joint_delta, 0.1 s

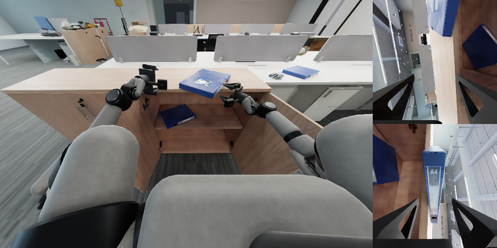R joints -17 41 -10 -96 -45 -34 -2, 638 -159 909, 72 69 1, -1 0 100, 74. L joints -5 48 10 -131 -35 1 -41, 623 217 986, 91 -33 -26, -24 10 -96, 89. Torso joints 480. Base. Camera 63 59 1219, 70 0 -72, 0 -100 0

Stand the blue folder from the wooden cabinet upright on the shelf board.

R497491501505492497499501 L501500500499500501500501 B500500500
